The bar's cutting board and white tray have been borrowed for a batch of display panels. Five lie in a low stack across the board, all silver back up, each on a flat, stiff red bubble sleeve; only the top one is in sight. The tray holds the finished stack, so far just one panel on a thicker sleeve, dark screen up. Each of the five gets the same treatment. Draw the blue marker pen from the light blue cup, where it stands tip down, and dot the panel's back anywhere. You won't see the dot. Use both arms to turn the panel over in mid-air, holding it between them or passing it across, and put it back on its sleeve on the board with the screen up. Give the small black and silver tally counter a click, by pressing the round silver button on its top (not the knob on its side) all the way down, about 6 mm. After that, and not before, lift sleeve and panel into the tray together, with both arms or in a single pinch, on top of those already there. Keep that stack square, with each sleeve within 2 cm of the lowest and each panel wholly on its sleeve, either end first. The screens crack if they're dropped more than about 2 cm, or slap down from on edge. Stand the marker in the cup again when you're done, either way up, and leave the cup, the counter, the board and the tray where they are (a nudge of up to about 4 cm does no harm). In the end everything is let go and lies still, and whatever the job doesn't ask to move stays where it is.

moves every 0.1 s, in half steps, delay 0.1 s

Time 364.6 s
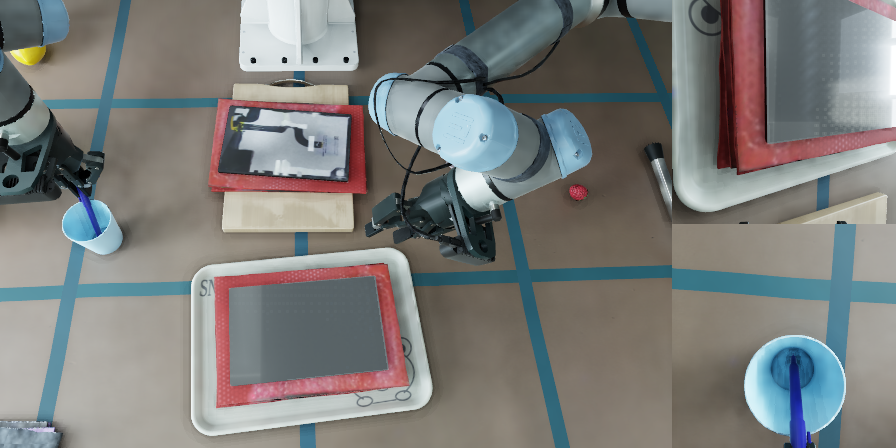C565 R408674346500600500400500492012 L529675330442581496419441495060

R500458500 L498504546
R500454498 L498506546500502496500
R500452498 L498506546
R500450498 L498506546500502496500
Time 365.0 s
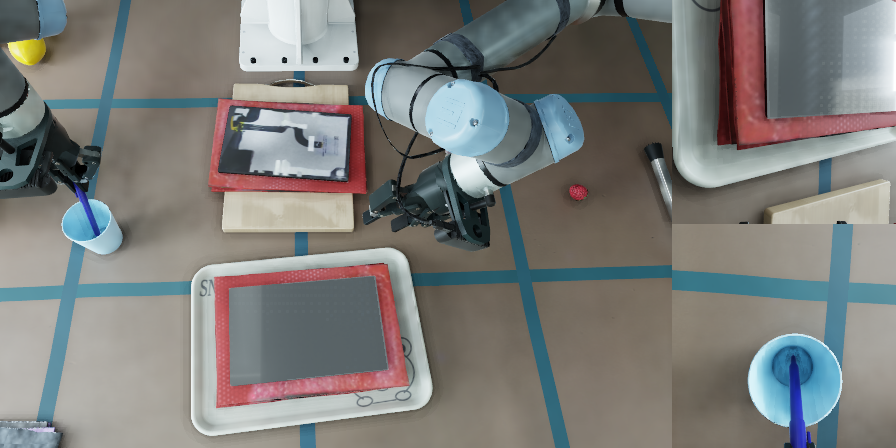C565 R408669346500600501400500492012 L528676335443582497418442496060

R500450498 L498506546
R498450498 L498504546500502496500
R498450498 L498504546500502496500
R498450498 L500504546500504496500
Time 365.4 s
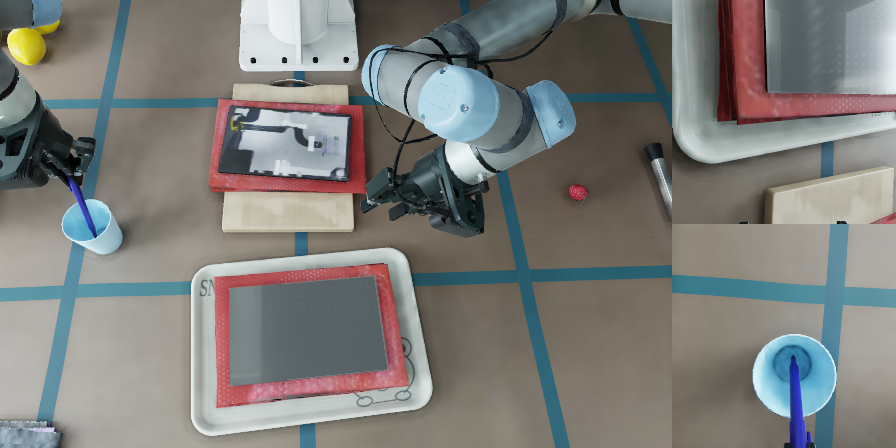C565 R408664346500600501400500492012 L528676341444583497417444497060

R500450498 L500504546
R500450498 L498506546500502496500
R500452498 L498506544
R500462500 L499504534
